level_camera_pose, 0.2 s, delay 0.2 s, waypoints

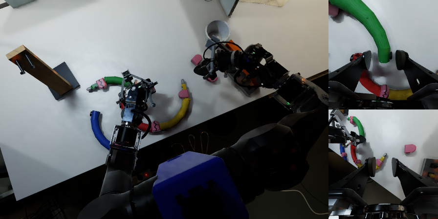R 131 772 275, -64 76 12, 62 41 67, 40. L -111 890 211, -13 96 24, 89 1 47, 61. Camera 919, 0 99 16, 100 0 0
R533693319436576512562541567040 L472723303487596524589501547061

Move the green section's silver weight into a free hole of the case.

R533693319436576512561541567040 L473725302488597523589500546062
